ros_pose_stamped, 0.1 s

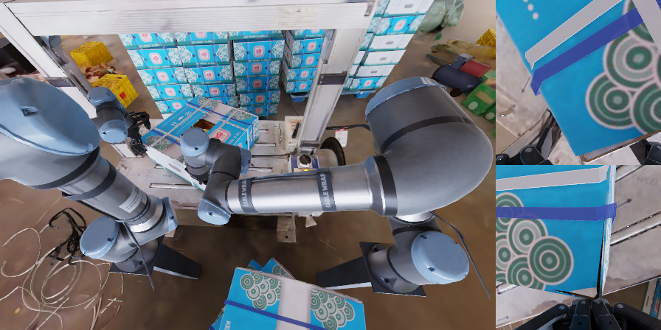R 251 244 139, 17 22 -96, -39 -88 -27, 0. L 456 592 134, 17 12 -98, -82 -53 -21, 88. Camera -115 3 757, 59 7 -80, 7 -100 -4
right_pose: {position: {x: 0.2508, y: 0.2440, z: 0.1386}, orientation: {x: -0.968, y: 0.208, z: -0.060, w: 0.127}}
right_gripper: {position: 0.0002}
left_pose: {position: {x: 0.4556, y: 0.5924, z: 0.1335}, orientation: {x: -0.874, y: 0.475, z: -0.049, w: 0.094}}
left_gripper: {position: 0.0876}

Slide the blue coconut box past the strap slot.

right_pose: {position: {x: 0.2649, y: 0.2434, z: 0.1399}, orientation: {x: -0.969, y: 0.207, z: -0.062, w: 0.120}}
right_gripper: {position: 0.0000}
left_pose: {position: {x: 0.4655, y: 0.5929, z: 0.1383}, orientation: {x: -0.874, y: 0.475, z: -0.051, w: 0.090}}
left_gripper: {position: 0.0875}
